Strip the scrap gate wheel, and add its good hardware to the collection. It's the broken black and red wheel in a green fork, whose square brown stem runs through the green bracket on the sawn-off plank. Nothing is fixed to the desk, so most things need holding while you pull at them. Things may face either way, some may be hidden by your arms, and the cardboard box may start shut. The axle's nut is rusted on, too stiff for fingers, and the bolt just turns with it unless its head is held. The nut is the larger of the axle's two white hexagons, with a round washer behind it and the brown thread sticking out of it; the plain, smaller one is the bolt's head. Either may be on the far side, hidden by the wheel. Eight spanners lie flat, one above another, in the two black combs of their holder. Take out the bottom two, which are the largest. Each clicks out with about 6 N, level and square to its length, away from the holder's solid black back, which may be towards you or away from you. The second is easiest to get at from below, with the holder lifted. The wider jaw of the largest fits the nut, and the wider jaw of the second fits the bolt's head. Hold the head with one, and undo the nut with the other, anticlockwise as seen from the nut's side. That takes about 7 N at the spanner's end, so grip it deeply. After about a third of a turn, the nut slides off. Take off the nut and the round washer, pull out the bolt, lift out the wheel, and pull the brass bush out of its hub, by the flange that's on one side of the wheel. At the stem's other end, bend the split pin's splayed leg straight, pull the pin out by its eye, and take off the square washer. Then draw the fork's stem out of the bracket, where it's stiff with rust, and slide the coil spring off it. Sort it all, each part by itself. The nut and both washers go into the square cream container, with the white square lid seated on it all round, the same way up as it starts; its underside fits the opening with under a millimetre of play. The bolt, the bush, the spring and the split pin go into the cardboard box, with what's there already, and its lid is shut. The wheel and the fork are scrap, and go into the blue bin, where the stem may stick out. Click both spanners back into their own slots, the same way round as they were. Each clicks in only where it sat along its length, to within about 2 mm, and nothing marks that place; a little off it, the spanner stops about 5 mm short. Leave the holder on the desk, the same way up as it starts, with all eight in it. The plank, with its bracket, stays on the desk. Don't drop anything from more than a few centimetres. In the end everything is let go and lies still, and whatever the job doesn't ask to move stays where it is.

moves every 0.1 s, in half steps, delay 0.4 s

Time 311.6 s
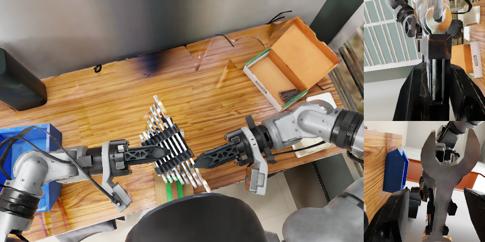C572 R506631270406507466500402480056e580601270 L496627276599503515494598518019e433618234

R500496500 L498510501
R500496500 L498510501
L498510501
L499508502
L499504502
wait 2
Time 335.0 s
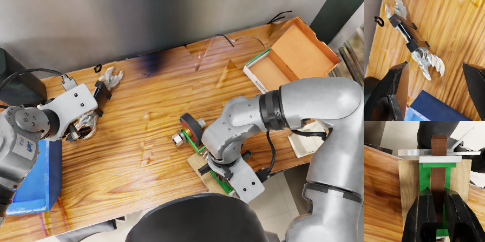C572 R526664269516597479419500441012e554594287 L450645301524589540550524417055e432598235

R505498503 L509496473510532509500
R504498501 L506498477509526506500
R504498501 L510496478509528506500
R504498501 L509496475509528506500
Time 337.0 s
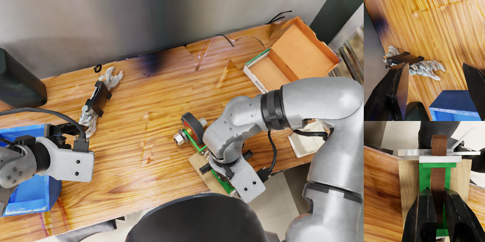C572 R527664269516596479419501442012e555594287 L455640285534585541480549415055e431595219

L500500485504510501500
L499500487504508501500
L500502494
L499502496
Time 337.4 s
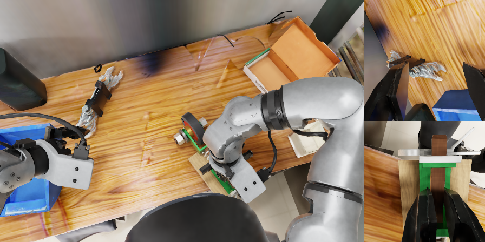C572 R527664269516596479419501442012e555594287 L455639283536585540472550418055e431595218

hold
hold
hold
hold
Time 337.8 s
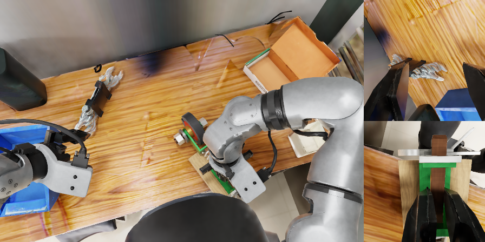C572 R527664269516596479419501442012e555594287 L456639282536584540467552421055e431594216

hold
hold
hold
hold
hold
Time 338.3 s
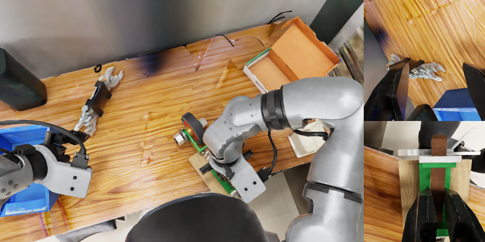C572 R527664269516596479419501442012e555594287 L455639281536584539467551421055e431594216

hold
R500500500500500500531
R501500498498500499531
R500490500498500499525
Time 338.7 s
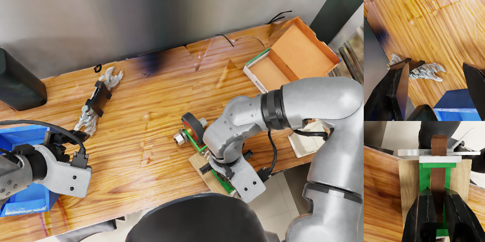C572 R527664269516596479419501442012e555594287 L456639281537584540468552421055e431594216

R500480500499500498506
R495448509
R493422512
R486428513498510499500
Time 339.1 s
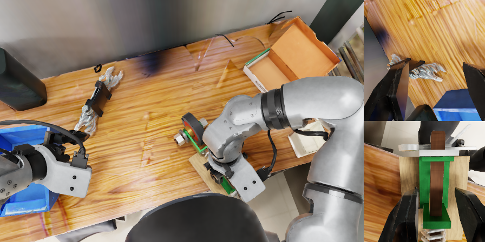C572 R527663270516597480419501442039e555593286 L455639281537584540468552421055e431594216

R483448508499520502500
R481480507503532503500
R478496511510542503500
R477506508512546503500
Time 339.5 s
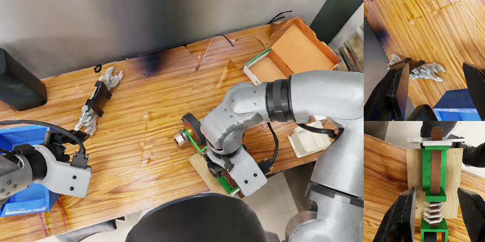C572 R525653273516597482419502442042e555587285 L455639281537584540468552421055e431594216

R477508510514546504500
R478510511514548504500
R478510513514548504500
R480510513514548504500
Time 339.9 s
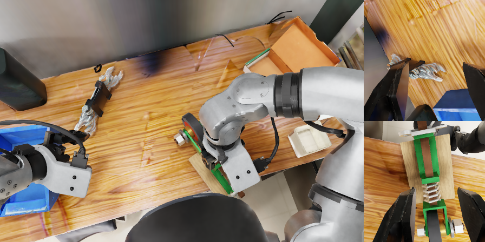C572 R521648275510598484409502458042e556584284 L455639281537584540468552421055e431594216

R480510513514548504500e485488500
R480512513514546504500e479488501
R482514512514546502500
R484514512514548502500
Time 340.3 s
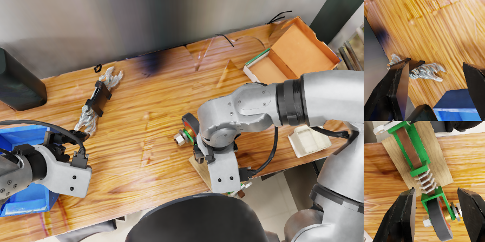C572 R516649277503600491401502484042e556582283 L455639281537584540468552421055e431594216

R482512514516548502500
R479510515515548504500
R479508517515546504500
R488506513510532503500
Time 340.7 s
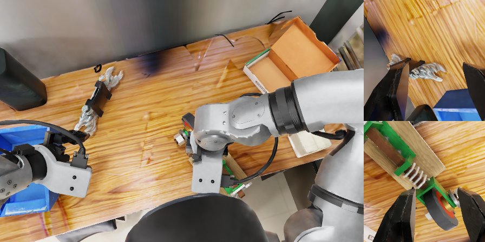C572 R511650279498600499401499511042e553580283 L455639281537584540468552421055e431594216

R491506510510528503500
R489508510510530503500
R487508509510530503500
R489508510508528502500
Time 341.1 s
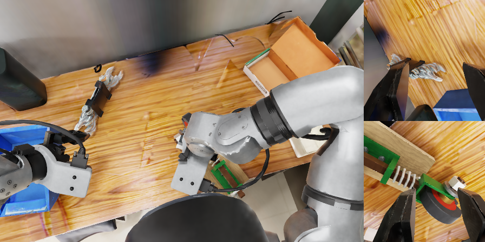C572 R507651280497600508407494535042e547580284 L455639281537584540468552421055e431594216

R489506511508526502500
R489506511508526502500
R491504512508524502500
R491504510508522502500
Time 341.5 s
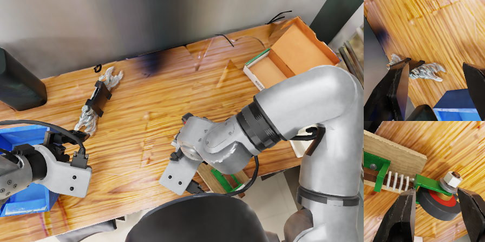C572 R504651282497599514414490550042e543582285 L455639281537584540468552421055e431594216

R491504510508520502500
R491506510508520502500
R491504510508520502500
R489504510508520502500e476506498
